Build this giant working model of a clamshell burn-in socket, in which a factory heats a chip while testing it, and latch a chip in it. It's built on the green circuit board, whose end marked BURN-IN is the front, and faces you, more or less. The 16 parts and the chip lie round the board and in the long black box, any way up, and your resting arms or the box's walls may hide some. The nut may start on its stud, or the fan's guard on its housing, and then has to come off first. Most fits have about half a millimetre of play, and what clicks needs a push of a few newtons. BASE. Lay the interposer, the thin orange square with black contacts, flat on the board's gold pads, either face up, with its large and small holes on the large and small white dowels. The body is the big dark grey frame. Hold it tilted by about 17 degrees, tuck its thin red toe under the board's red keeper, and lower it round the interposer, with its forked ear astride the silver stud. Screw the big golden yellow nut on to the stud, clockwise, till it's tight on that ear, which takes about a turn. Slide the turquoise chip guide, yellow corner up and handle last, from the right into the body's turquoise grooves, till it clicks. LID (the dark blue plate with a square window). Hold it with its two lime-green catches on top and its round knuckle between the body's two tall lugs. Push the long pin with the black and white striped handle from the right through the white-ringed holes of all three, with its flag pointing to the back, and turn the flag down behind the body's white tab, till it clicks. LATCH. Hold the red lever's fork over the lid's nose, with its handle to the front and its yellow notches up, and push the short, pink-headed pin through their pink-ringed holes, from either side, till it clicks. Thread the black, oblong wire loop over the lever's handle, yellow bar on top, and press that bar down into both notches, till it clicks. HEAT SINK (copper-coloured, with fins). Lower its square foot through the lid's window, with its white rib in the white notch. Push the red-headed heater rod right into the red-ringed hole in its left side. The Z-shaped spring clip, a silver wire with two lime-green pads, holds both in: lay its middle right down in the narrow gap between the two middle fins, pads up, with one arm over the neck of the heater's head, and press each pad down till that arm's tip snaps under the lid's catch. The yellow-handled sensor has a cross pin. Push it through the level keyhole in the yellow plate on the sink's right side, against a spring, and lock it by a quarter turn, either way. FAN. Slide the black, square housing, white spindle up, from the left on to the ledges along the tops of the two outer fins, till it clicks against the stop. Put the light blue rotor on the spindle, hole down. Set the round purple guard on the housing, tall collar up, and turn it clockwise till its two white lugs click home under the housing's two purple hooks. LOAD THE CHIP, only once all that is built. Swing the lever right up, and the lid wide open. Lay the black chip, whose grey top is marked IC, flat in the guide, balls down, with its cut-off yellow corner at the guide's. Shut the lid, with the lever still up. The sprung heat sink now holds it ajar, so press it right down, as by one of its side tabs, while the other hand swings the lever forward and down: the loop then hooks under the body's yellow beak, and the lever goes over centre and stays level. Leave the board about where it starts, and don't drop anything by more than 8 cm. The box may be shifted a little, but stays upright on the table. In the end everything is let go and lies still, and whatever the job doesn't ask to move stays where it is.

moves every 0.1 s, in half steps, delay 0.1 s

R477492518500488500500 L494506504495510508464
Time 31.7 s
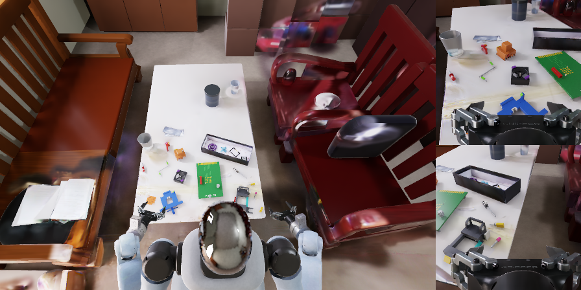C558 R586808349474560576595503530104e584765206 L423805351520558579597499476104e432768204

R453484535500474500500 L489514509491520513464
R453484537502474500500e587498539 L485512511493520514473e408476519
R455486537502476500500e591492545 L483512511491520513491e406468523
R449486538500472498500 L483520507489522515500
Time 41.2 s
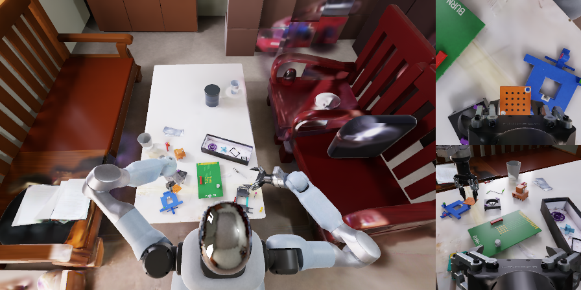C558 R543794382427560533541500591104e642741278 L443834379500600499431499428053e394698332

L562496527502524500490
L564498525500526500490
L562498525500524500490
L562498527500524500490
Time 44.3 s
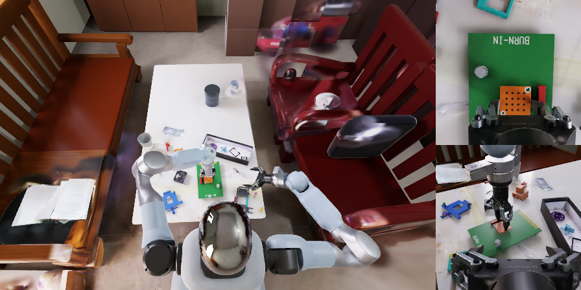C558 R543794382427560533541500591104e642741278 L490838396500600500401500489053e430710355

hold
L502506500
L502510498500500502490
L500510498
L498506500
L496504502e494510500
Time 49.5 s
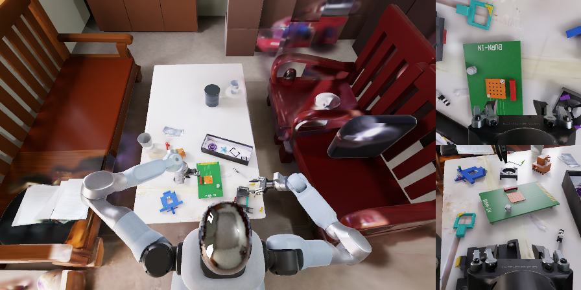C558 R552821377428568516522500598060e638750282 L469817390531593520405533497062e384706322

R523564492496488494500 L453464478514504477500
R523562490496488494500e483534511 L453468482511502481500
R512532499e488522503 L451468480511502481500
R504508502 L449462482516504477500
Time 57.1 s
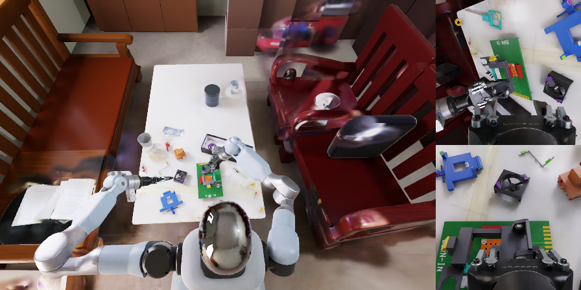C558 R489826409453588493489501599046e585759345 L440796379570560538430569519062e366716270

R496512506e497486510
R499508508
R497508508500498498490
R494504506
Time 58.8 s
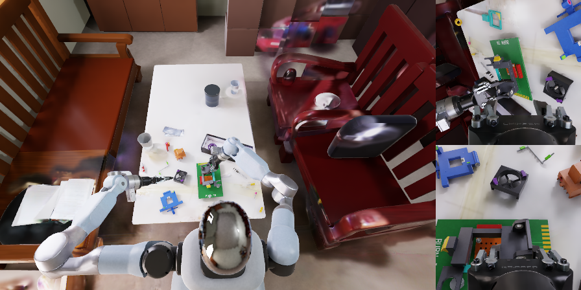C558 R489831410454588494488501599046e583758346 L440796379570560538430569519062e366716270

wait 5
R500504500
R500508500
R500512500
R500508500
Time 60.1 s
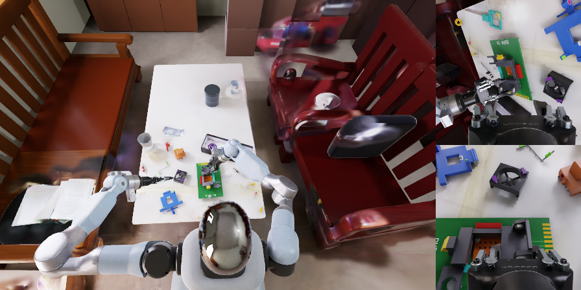C558 R488833410452588494489500599046e583760345 L440796379570560538430569519062e366716270

R490506497496498520490e511508491
R494504498497498514490
R496504498497500516490
R498506498496500522490
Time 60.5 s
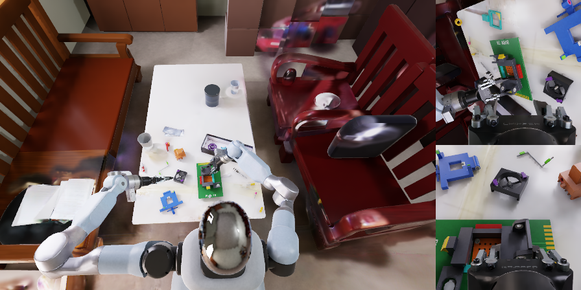C558 R487835410444582493488501599046e585762343 L440796379570560538430569519062e366716270

R498506498497500518490
R498504498499500514490
R498506498499500516490
R500506498497500514490
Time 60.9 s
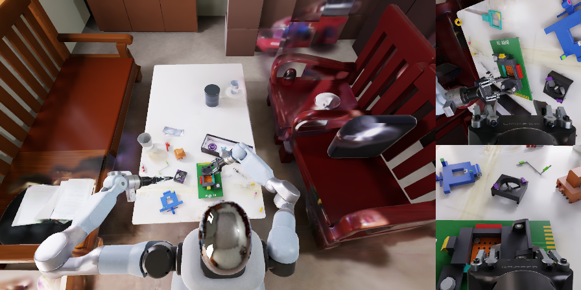C558 R488836410435575492488500599046e586765341 L440796379570560538430569519062e366716270

R502506500497502508490
R502506500
R502506500500500504490
R502504500
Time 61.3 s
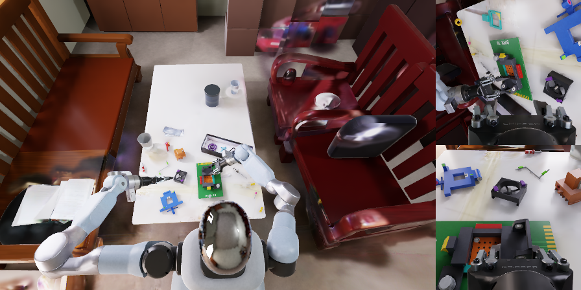C558 R488836410431571492488500599046e587766339 L440796379570560538430569519062e366716270

R502504500
R502504500
R502504500
R502504500
R502504500
R502504500
R502504500
R502500500500500500514
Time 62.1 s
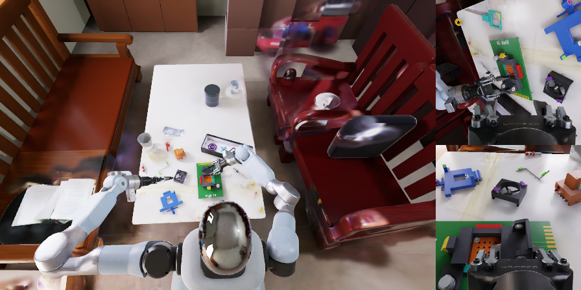C558 R488837410430571491488500599046e587766339 L440796379570560538430569519062e366716270

R500498500500500500509
R500498500500500500507
hold
R508490501
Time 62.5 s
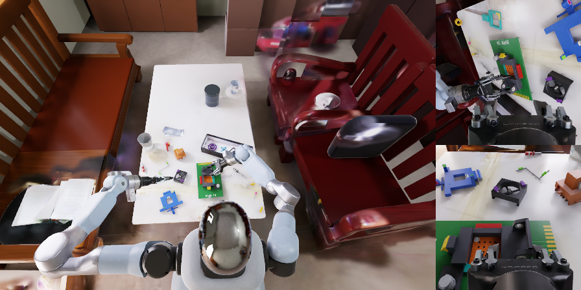C558 R488837410430571491488500599054e587766339 L440796379570560538430569519062e366716270

R514482501
R534460503
R546440505
R531456508
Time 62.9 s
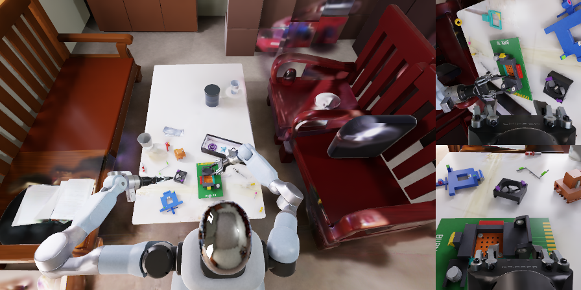C558 R494833410430571491488501599054e590765338 L440796379570560538430569519062e366716270

R504480502
R492494493
R494496496
R496498498
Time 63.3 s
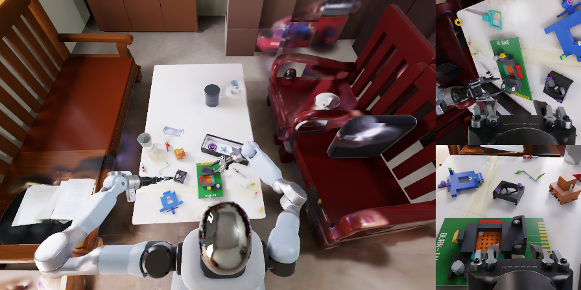C558 R497829411430571492488500599054e593763338 L440796379570560538430569519062e366716270

hold
hold
hold
R523500482500504502492
R547502463502508504492
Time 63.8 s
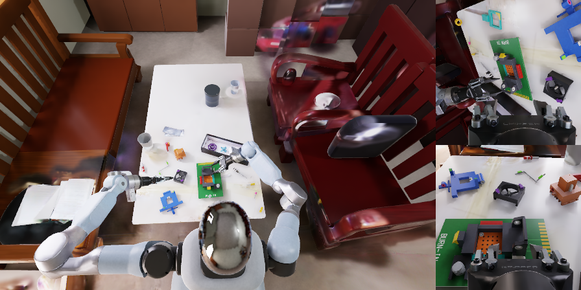C558 R497828410429570492489500599053e595764337 L440796379570560538430569519062e366716270

R562508455502510504494
R537504465500506504500
R533498466502506504500
R545498463504510506500
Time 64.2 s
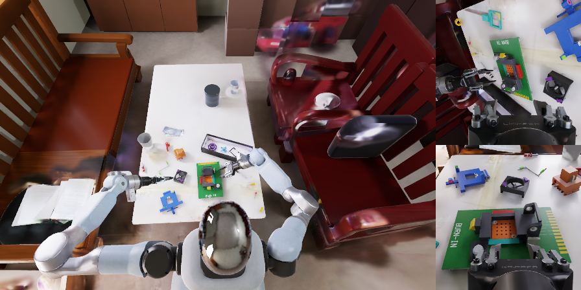C558 R507829403427569496495499600047e607765327 L440796379570560538430569519062e366716270

R560504454502510504500
R537500467502506504500
R532498468502506504500e534504448
R545500461502508506500
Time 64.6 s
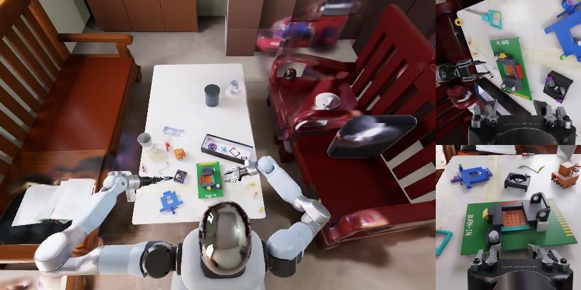C558 R517830395425566502501498600047e618765314 L440796379570560538430569519062e366716270

R560504454502510506500
R538502469502508504500
R536500469502508502500
R545498461502508504500
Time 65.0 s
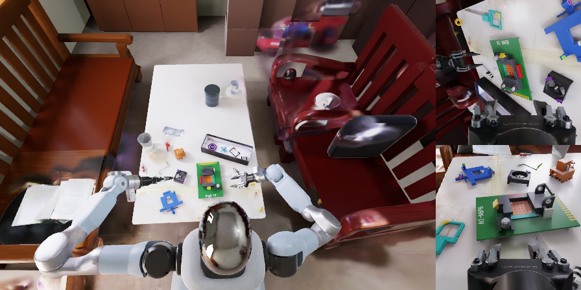C558 R526831388423564507508498600047e625764304 L440796379570560538430569519062e366716270

R560504454502510504500
R538502469502506504500
R539502467502506504500
R547500463502510504500
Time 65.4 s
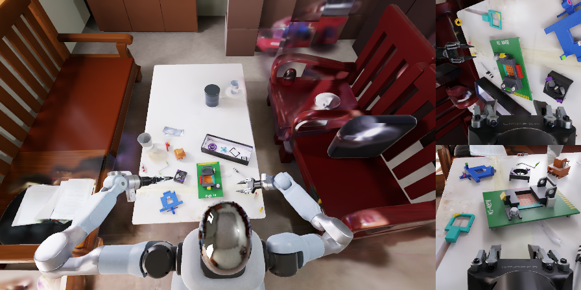C558 R535831380421561513514497599047e633758292 L440796379570560538430569519062e366716270

R562508455500510504500e531464436
R537502467502506504500e517478457
R540504469502508502500
R547498461502508504500
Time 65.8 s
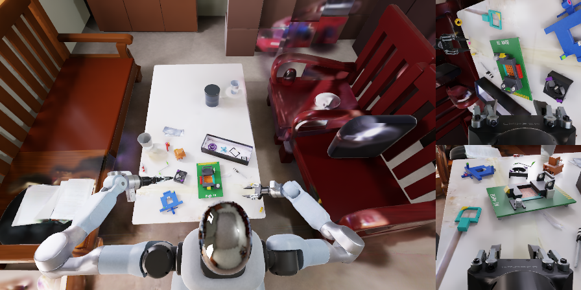C558 R544832374421559517520497598047e637752283 L440796379570560538430569519062e366716270

R560506454502510504500
R538504469502506502500
R541506467500506502500
R549498464502510506500
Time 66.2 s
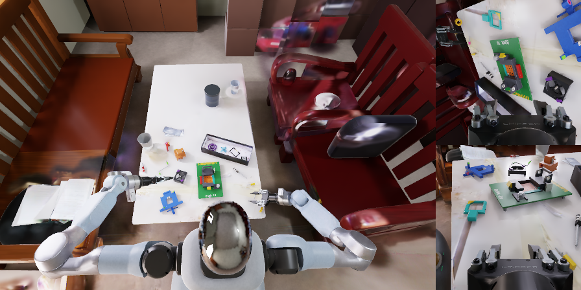C558 R554832366421557522525497597047e642742277 L440796379570560538430569519062e366716270

R562508453500510504500
R541506467500506502500
R541508467500508502500
R551506462502510504500
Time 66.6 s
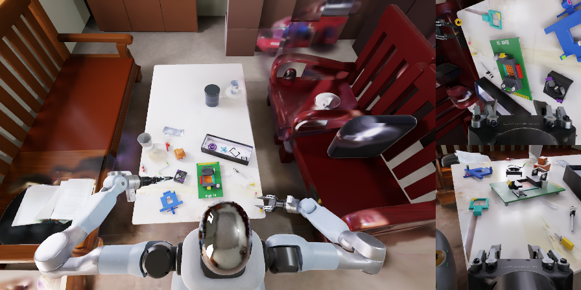C558 R563832359420553528531497595047e644731274 L440796379570560538430569519062e366716270

R560512450500510502500
R545510465498508502500
R536508471498506502500
R534504476
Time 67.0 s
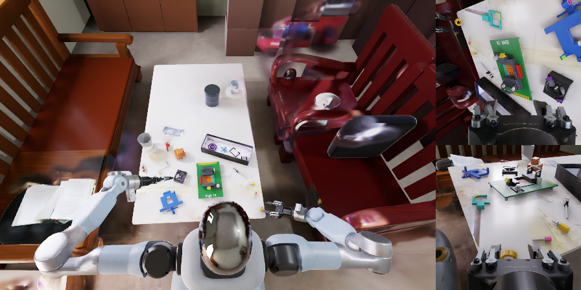C558 R572833352421551533537498593047e646722274 L440796379570560538430569519062e366716270

R536508477500504500500
R529504482
R523504484500504500500
R521502490
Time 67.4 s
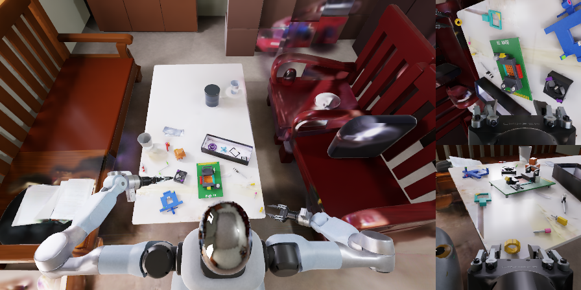C558 R577833348421550535540498592047e646719274 L440796379570560538430569519062e366716270

R517504489500502500500
R515504493
R513502493500504500500
R515500493
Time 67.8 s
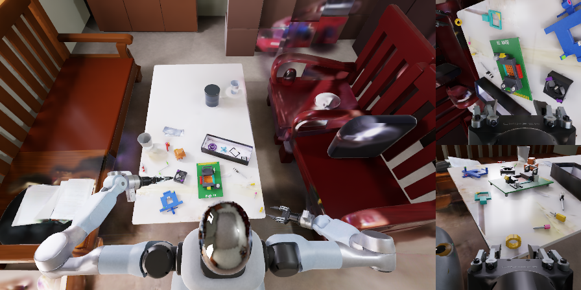C558 R580834346422550537542498591047e646717275 L440796379570560538430569519062e366716270

R513502491
R508502495
R506502498
R504500500
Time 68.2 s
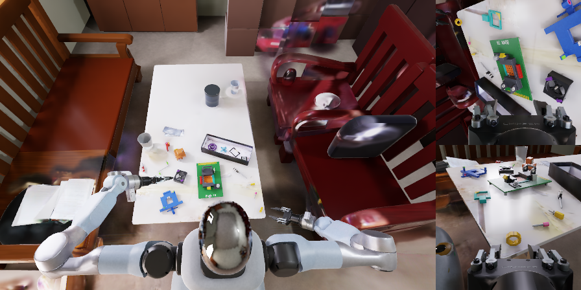C558 R581834345422550537542498591047e646717275 L440796379570560538430569519062e366716270

R504500500
R504500500
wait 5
R481512509
R467520516498498500500
R462516521
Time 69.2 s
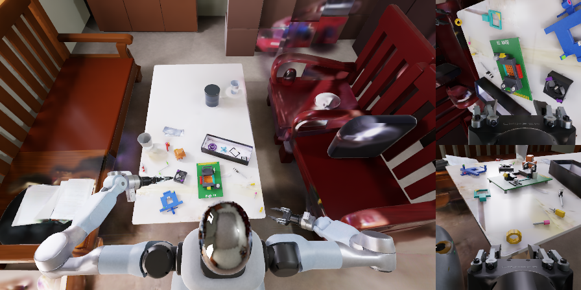C558 R579837345422551536542500591047e646719274 L440796379570560538430569519062e366716270

R479504516
R481506511
R479508510500498500500
R479506512
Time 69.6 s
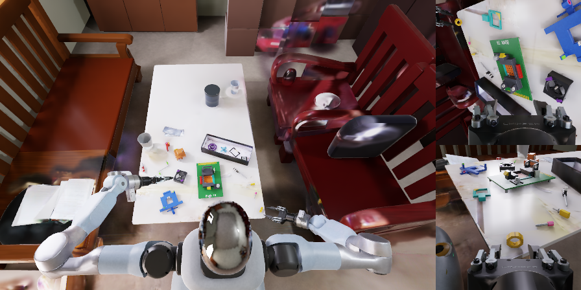C558 R575839347421550536541500591047e645724273 L440796379570560538430569519062e366716270

R485504513
R489504507
R491504507
R491504507
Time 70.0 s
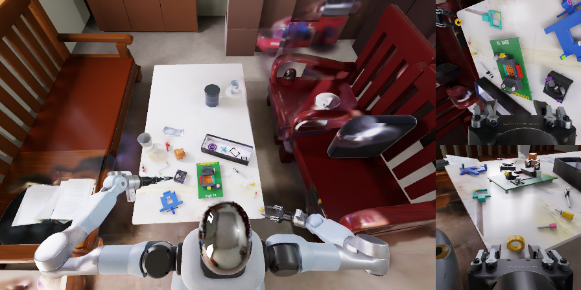C558 R573840348421550535541500591047e645727272 L440796379570560538430569519062e366716270

R489504509
R489504509
R491502509
R495500508500498500460
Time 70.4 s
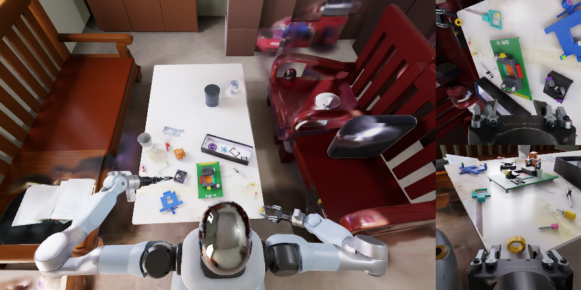C558 R571841349421550535541500591047e645729272 L440796379570560538430569519062e366716270

R498500506500498500460e499508492
R500498506500500498465
R500500500500500498469
R498498500500500500469
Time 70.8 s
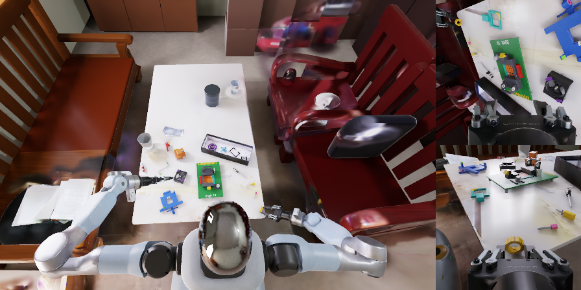C558 R571841350421551535541500591032e645730272 L440796379570560538430569519062e366716270

R498498500500500500469
R498500500
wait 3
R498464502502498500490
R496428502
R487434507513488491490
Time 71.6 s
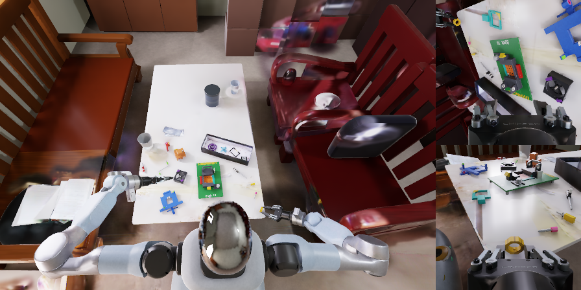C558 R571837350421551535540499592032e645727272 L440796379570560538430569519062e366716270

R476462504521478486490
R471480510525474484490
R477488516525474484490
R477492518525476486490
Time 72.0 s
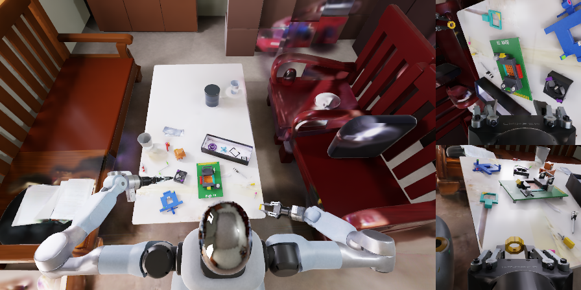C558 R567830351422555530524482595032e646719274 L440796379570560538430569519062e366716270

R477494518525476484490
R477492518525476484490
R477490518525476486490
R477492516525474486490
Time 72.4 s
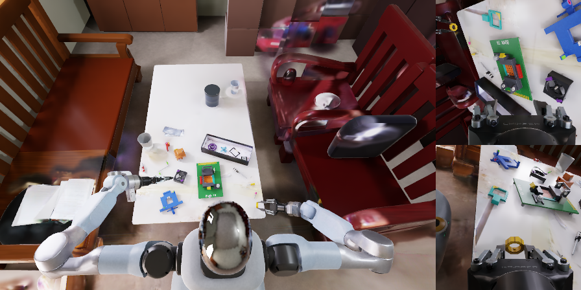C558 R563830354424559526503463593032e646722274 L440796379570560538430569519062e366716270

R477492516525474486490
R477492518523474488490
R477494516523472488490e494542494
R477492516523472488490
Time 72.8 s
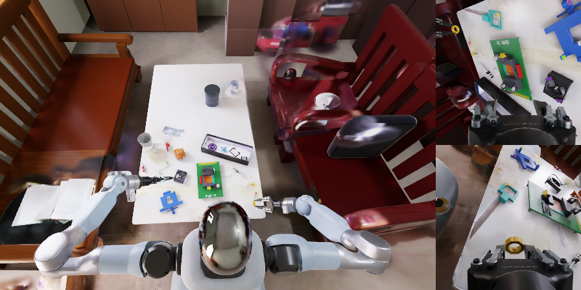C558 R558829356426563522480448583032e645728274 L440796379570560538430569519062e366716270

R477492514523472488490
R475492514523470488490
R475492516523470490490
R477492518523470490490
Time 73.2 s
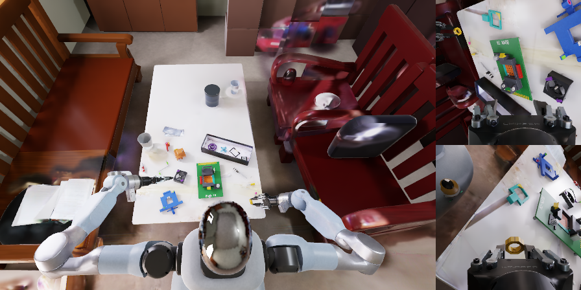C558 R554829358428567516458439567032e643736274 L440796379570560538430569519062e366716270

R479494516523470490490
R479492516523470490490
R479494516521470490490
R477494516521470492490
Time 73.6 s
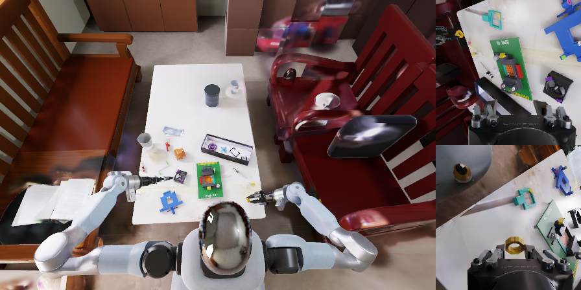C558 R550828361431571512440434545032e641744277 L440796379570560538430569519062e366716270

R477496514521468492490
R479498512519468491490e505466561
R481496513519468491490
R485500511519468489490
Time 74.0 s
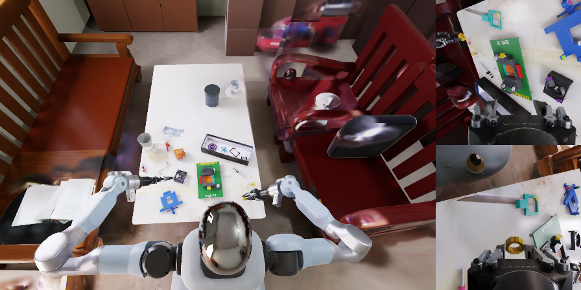C558 R544827364433574507429433520032e640744286 L440796379570560538430569519062e366716270

R483500513519466489490
R491498509510480495490
R495498510508484495490
R493504508510480495490
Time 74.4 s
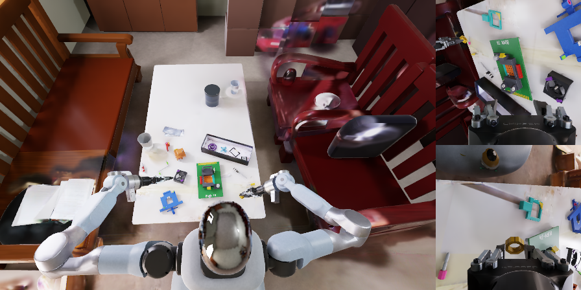C558 R541827366436576503424436498032e640735298 L440796379570560538430569519062e366716270

R489498509510480495490
R500502506506488496490
R498500506506490498490
R498502504506486496490
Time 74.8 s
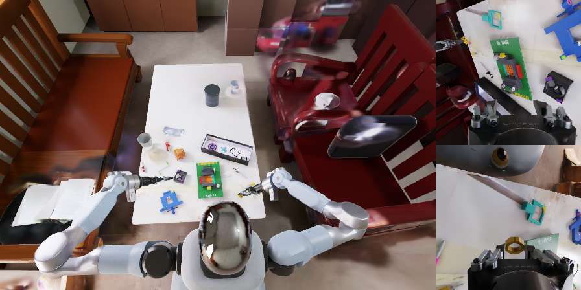C558 R539827367437578500423438483032e639731305 L440796379570560538430569519062e366716270

R492500505508484497490
R495500510508484497490
R498502504504490496490e492480523
R504502504
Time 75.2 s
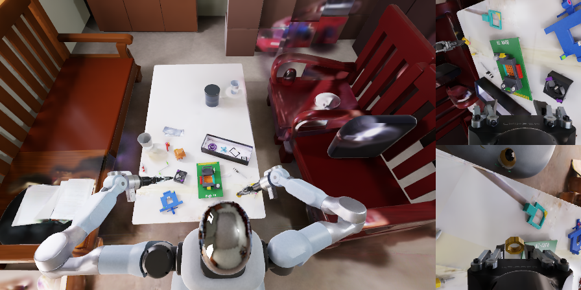C558 R537827368439579498424440473032e637728309 L440796379570560538430569519062e366716270

hold
hold
hold
R492500505506486498490
R483500511514470497490
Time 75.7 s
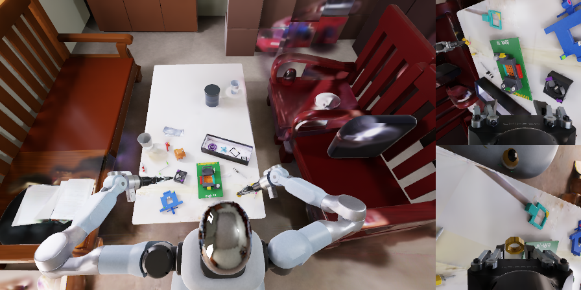C558 R537827368440580497425442470032e636727311 L440796379570560538430569519062e366716270

R479496514516464495490
R485498515516466495490
R485498515516466497490
R485500515516466497490
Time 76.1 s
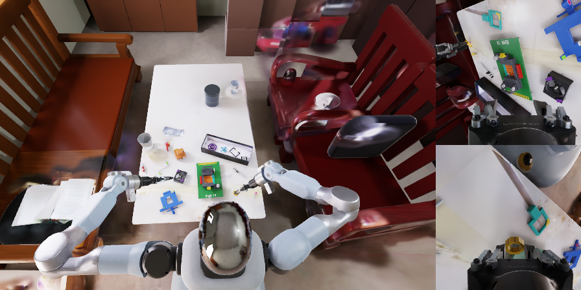C558 R532827370443582491436449442032e631723321 L440796379570560538430569519062e366716270

R483498517516466497490e466464554
R481498517516466497490e462454557
R489500517516464497490
R487498517514464499490
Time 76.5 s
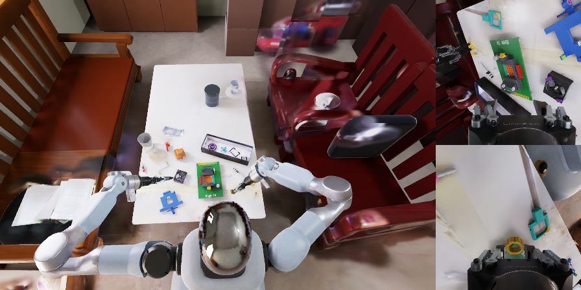C558 R528826372446583487451457424032e625719330 L440796379570560538430569519062e366716270

R485498517514466499490
R483498519514464499490e454464545
R483500517514464501490e451462544
R488498521514464499490
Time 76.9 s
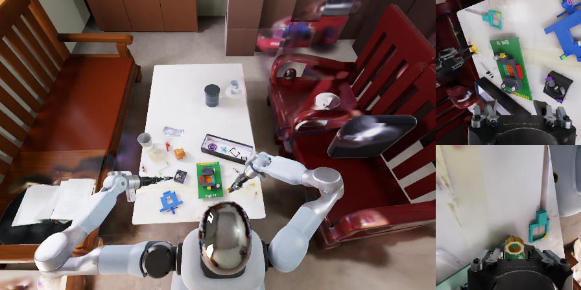C558 R522826375450585481478466409032e616714339 L440796379570560538430569519062e366716270

R489500517512466501490
R483498519514464503490
R485500517514464503490
R483498519512464503490
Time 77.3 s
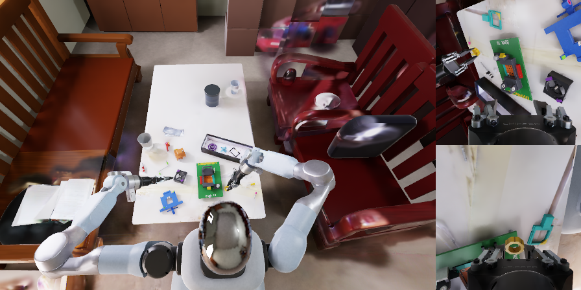C558 R518825377454586476504475403032e607711346 L440796379570560538430569519062e366716270

R485498519512464503490
R484498521512464503490
R485498519512466505490
R485498519512466505490
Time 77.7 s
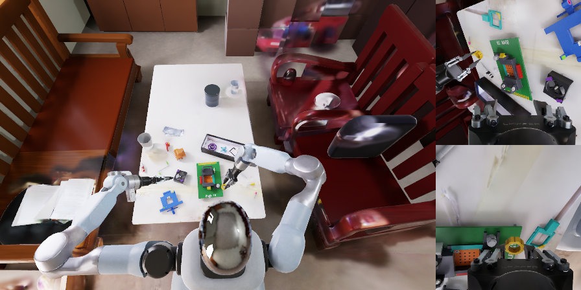C558 R515825380458586471528482406032e600711350 L440796379570560538430569519062e366716270

R485498517512464505490
R481500517510464507490
R481500519510464507490
R482498521510464507490
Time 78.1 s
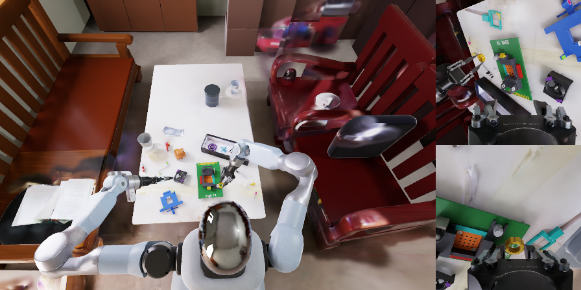C558 R511824382462586467553491416032e592711354 L440796379570560538430569519062e366716270

R481498519509464509490
R481502519509466509490
R489512513506478504490
R495516510504490502490
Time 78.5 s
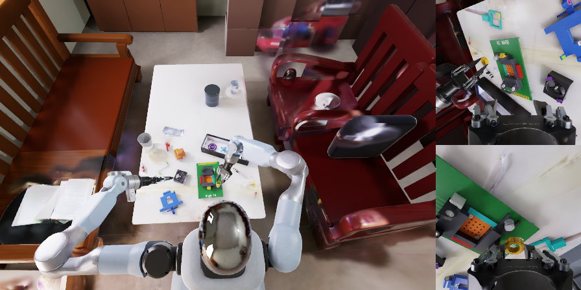C558 R506825385466586463574500433032e584714357 L440796379570560538430569519062e366716270

R500518506502494502490
R500514504
R500514504502496500490
R500514506
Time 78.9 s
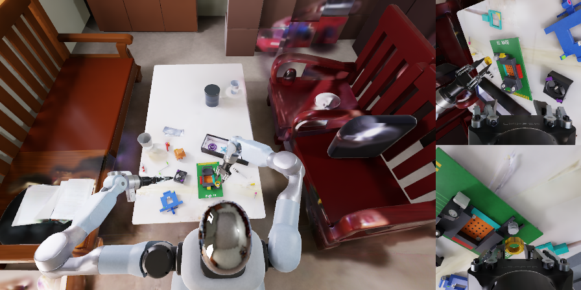C558 R506827386466586462576501435032e582716358 L440796379570560538430569519062e366716270

R500514504500496500490
R502514504
R504508502e504514498
R504504502e508510499
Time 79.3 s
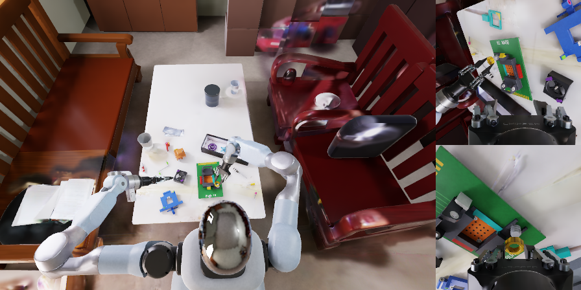C558 R505830386467586462578501437032e581718358 L440796379570560538430569519062e366716270

hold
hold
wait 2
R502504502
R502510500
